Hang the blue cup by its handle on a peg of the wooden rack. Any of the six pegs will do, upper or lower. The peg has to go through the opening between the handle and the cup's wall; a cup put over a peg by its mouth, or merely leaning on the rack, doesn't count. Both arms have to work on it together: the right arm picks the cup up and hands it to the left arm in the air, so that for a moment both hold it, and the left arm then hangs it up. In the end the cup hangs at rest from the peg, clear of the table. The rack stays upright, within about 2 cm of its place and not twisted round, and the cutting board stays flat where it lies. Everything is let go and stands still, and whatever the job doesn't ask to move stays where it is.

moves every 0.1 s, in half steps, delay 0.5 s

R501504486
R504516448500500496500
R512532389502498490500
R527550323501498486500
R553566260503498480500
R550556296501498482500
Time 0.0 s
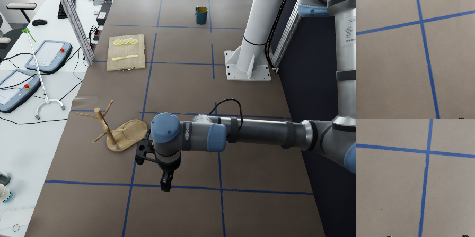C555 R499708732504600501493499600087 L496700324502600494520505598087

R579562261501498480500
R614562235501498476500
R600550286501498482500
R633548263501498478500
R605532328501498484500
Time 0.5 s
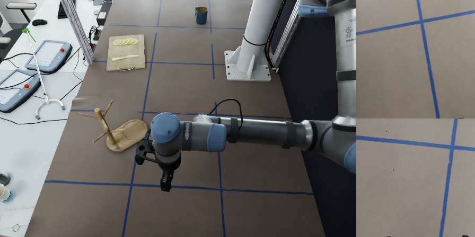C555 R501713713509600502493499600087 L496700324502600494520505598087

R637530307501498482500
R662522300501498480500
R636516341499500482500
R648508344499500482500
R639502366499500484500
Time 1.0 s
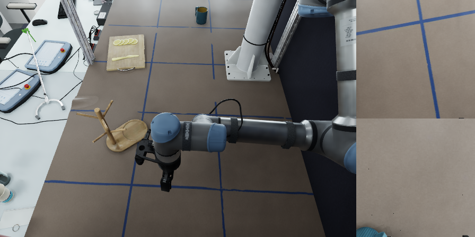C555 R515722678520598503492499600087 L496700324502600494520505598087

R618498391499500486500
R585498425500500490500
R552498454500500494500
R529498477
R514498489
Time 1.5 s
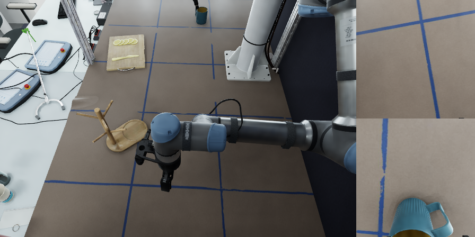C555 R536725651529596503491500600087 L496700324502600494520505598087

R506498496
R504500498
hold
hold
hold
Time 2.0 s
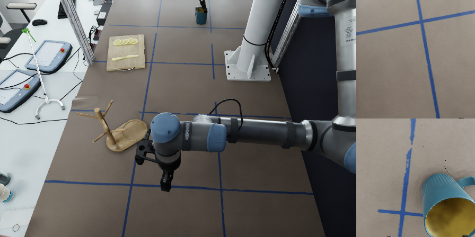C555 R548725640534594503491500600087 L496700324502600494520505598087

hold
hold
R496506500500500500460 L492498506504504508500
R494512500500500500460 L483498515509510516500
R494520500502500500460 L475496521515514523500
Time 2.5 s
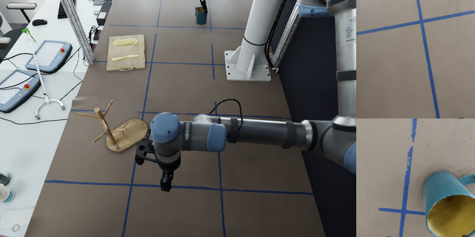C555 R549725639534594503491500600087 L496700324502600494520505598087

R492524500 L469496523517518529500
R492528500500500500472 L467494525519518533500
R492528500500500500488 L467494527519520533500
R492528500 L467494529519520535500
R492528500 L467494529519520533500
R492528498 L467492529519520533500
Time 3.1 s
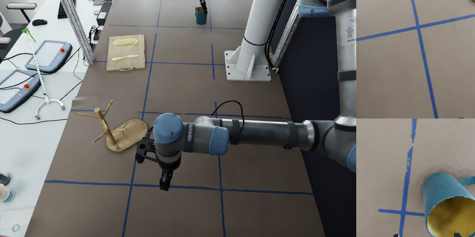C555 R548726639534594503491500600063 L494700326496600497523504597087

R492530498 L467492529519520533500
R492530498 L467492529519520533500
R492530500 L467492527519520535500
R492530500 L467492527519520535500
R492528500 L467492529519520535500
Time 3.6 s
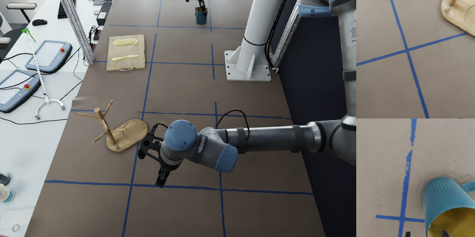C555 R547730640534594503491500600043 L489699330479597508533499594087

R492522500502500498460 L467492529519520535500
R494516498502500498460 L467492531521520533500
R496510498500500500460 L467492531521520533500
R498506500 L467492531521520533500
R500502500500500500472 L467492531519520533500
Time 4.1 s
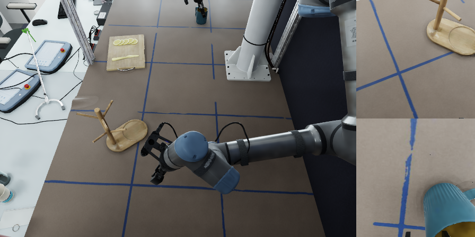C555 R546734640534594503491500600043 L484698334464591521543497590087

R500502500500500500488 L467492531519520535500
R500502500500500500492 L467492531519520535500
R500502500500500500492 L467492529519520533500
R500502500500500500492 L475494525515516525500
R500494500 L479494521513514522500
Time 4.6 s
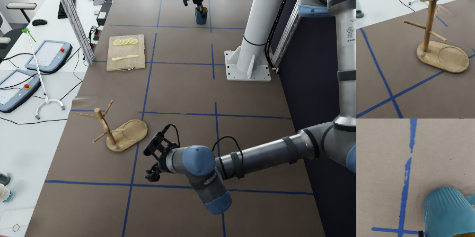C555 R545736639534594503491500600010 L478697338451580534553496585087

R500486500 L483494517511510516500
R500480500 L486496513509508514500
R500474500 L486496513506508512500
R500472502 L488496510506506512500
R500474502 L488496510506506510500
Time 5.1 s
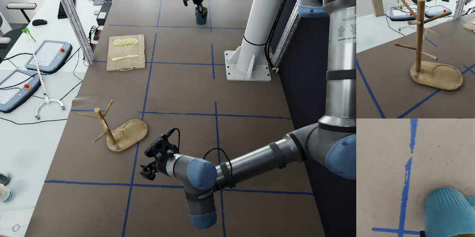C555 R545736639534594503491500600008 L474696343443567547562498579087

R500478502 L490498508504506510500
R500472502 L492490506504504506500
R500464502 L496484504
R500456500 L496478502
R498460500 L498478500
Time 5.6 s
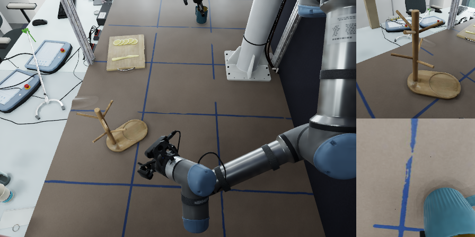C555 R545734639534594503491500600008 L472695344440561552565499576087

R498470500 L498482502
R498480500 L498486502
R500488500 L498492502
R500492500 L498494500
R500496500
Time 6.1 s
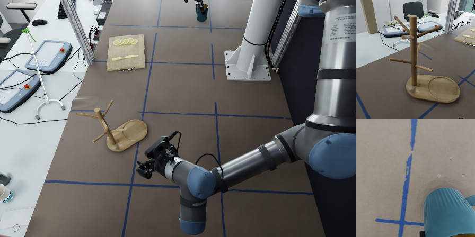C555 R546730639534594503491500600008 L471694345440558554567500575087

hold
hold
hold
hold
hold
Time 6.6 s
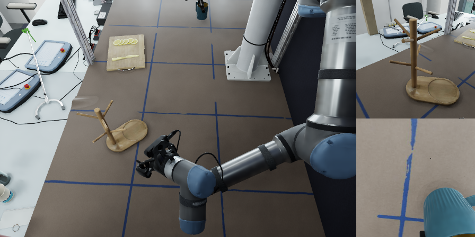C555 R545727639534594503491500600008 L471693345440558555567500574087

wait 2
R496500494498496500492
R485500479494488504492
R468502451486476509492
R447502416479460515492
R427500379469444521492
R410494339461428528492
R396484304453414536492
R385470270448402542492
R411474315459422536492
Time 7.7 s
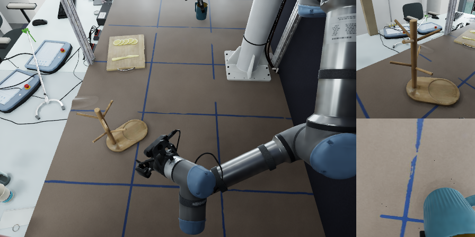C555 R544726637533594502487502599008 L471692345439558555567500574087

R408458293458416542492
R407442271456410548492
R427450315464428539492
R424428285460418548492
R425406263458412556492
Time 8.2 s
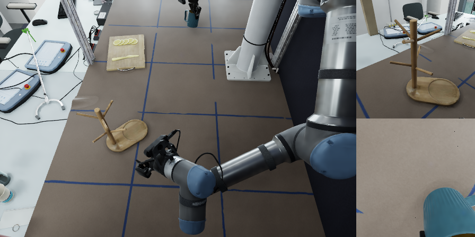C555 R530725613519598492450517585008 L471692345439558555567500574087

R442420306466430545492
R441398280462424554492
R445376266460420562492
R459398311468436549492
R460376295466432557492
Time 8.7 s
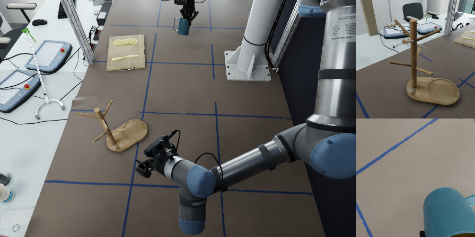C555 R517717583504597476416516552008 L471692345439558555567500574087

R468358291466432563492
R476384335472448551492
R481368327470448555492
R485362332470450555492
R489354332470450557492
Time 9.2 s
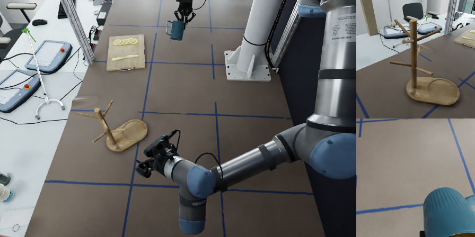C555 R508702550491589456401496513008 L471692345439558555567500574087

R494356346472454555492
R499374370478462549492
R500404404483474537492
R501436436489484524492
R503462462493490514492
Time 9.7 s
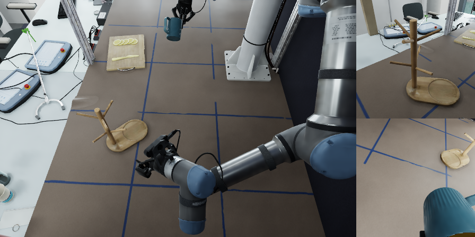C555 R504682524482577439406468486008 L471692345439558555567500574087

R503480478496494508492
R502490488
R502496492
R502498494
R502500496
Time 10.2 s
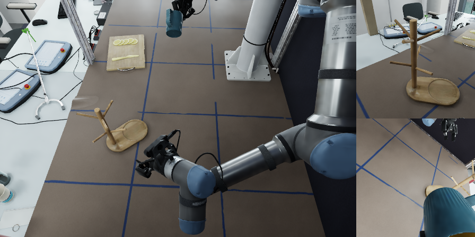C555 R503665506478565427420446475008 L471692345439558555567500574087

hold
hold
hold
L493498520500502502500
L471492575504512508500
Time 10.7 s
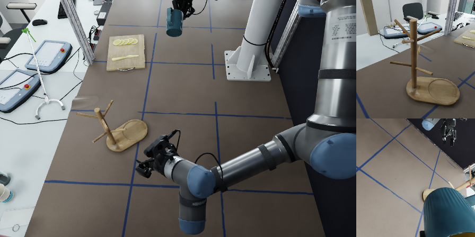C555 R503664504478564426422443474008 L471692345439558555567500574087

L446484660515526515500
L428474767527542523500
L439476739525538521500
L450468820539550522500
L472474747533538517500
L497462830551550516500
L508468758541540512500
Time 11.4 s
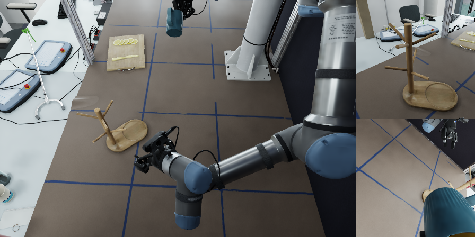C555 R503664504478564426422443474008 L468692353440555558570500571087

L545454836560552510500
L544462760548540506500
L589442821568552501500
L576454745554540498500
L619434786572550491500
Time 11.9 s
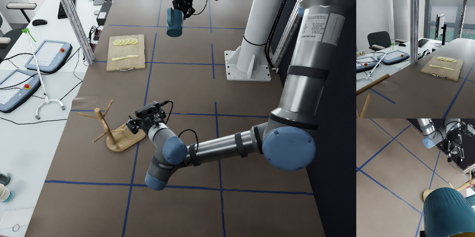C555 R503664504478564426422443474008 L461688395451537579585497553087

L598448712556538492500
L631432735569546483500
L605446672553534486500
L625436679561540480500
L626436663561538478500
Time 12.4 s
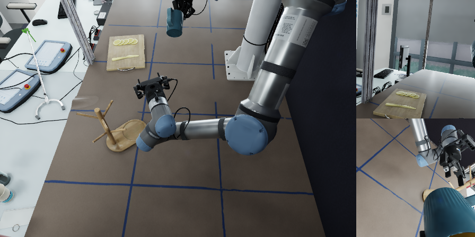C555 R503664504478564426422443474008 L469681439472510595595488530087

L611442636553534480500
L582458595539524484500
L552474556524514489500
L527486529514508493500
L515492513506504498500
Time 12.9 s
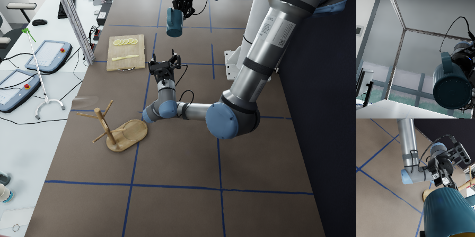C555 R503664504478564426422443474008 L486672471492480598597476503087

L506494508
L504496506
L502498504
hold
hold
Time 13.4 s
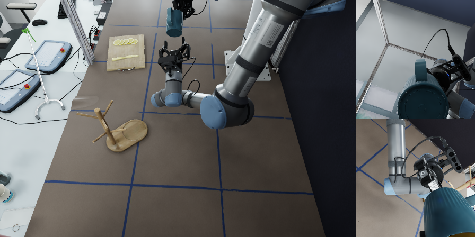C555 R503664504478564426422443474008 L497667484501462593594470487087

hold
hold
hold
L496492506500500496500
L493484514502500494500
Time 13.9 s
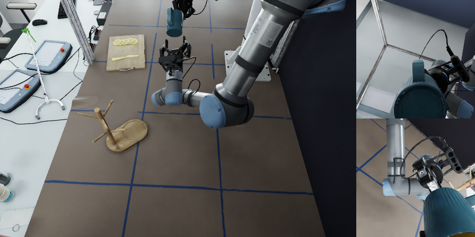C555 R503664504478564426422443474008 L498666485502461592594470486087

L489478518502502492500
L491476526502502494500
L491474534
L493476536
L495476538
L495478538
L497480536
L499482532
L499488524
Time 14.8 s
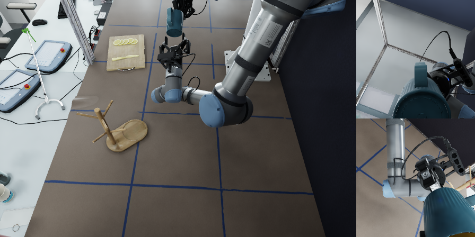C555 R503664504478564426422443474008 L497663489501461592593467485087

L499492514
L500496508500500500460
L500498504500500500460
L500498502500500500460
hold
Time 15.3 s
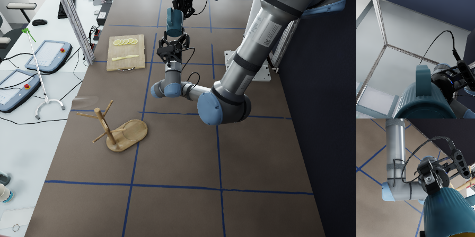C555 R503664504478564426422443474008 L497660494501461592593467484087

L500500500500500500460
L500500502500500500460
L500500502500500500460
L500500502500500500460
hold
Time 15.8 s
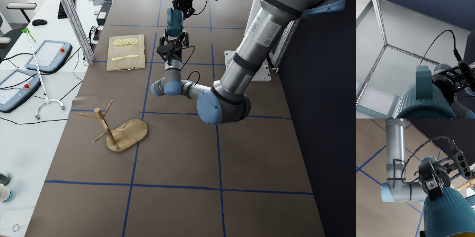C555 R503664504478564426422443474008 L496659495501460592593467484076

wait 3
R500500500500500498534
R500500500500500498534
R500500502500500498534
R500500502500500500534
R500498508500500500521 L500502492
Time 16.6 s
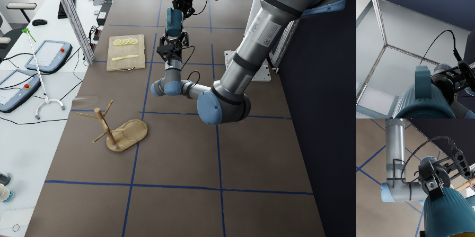C555 R503664504478564426422443474008 L496659495501460592593467484075

R501496514500500500505 L499506486
R501494518 L499508480
R501492520 L499510476
R501494518 L497510478
R501492516 L497506480
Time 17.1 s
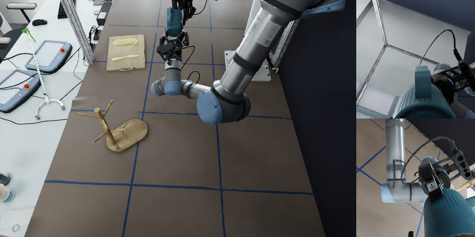C555 R503664504478564426422443474039 L496659496501460592593467484075

R501492514 L497504482
R501492514 L497504484
R501492514 L497502484
R500492512 L497502486
R500492512 L497500486
